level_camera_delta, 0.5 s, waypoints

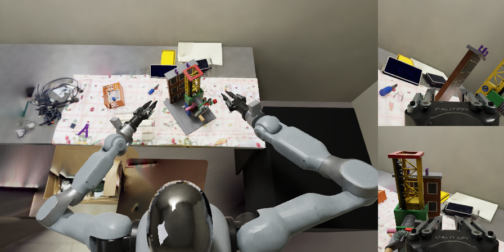R 168 965 628, -48 36 80, 85 -2 52, 24. L -188 1049 629, 52 14 84, 75 -55 -37, 43. Camera 1221, 0 90 43, 100 0 0

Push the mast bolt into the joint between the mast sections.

R500500500500500500501 L423634618515523564500
